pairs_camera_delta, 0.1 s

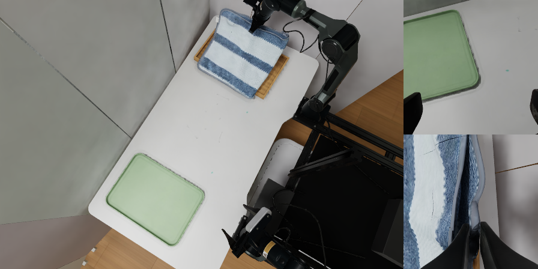R 234 -486 1017, -6 -12 99, 54 -84 -6, 9. L 113 281 785, -59 -33 74, 70 -67 26, 100. Camera 1088, 0 -27 -96

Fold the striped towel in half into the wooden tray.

R: position x=+8 y=-12 z=-2 rotation rx=+0.7 ry=+0.4 rz=-0.2 grip=-9 | L: position x=+0 y=+0 z=+0
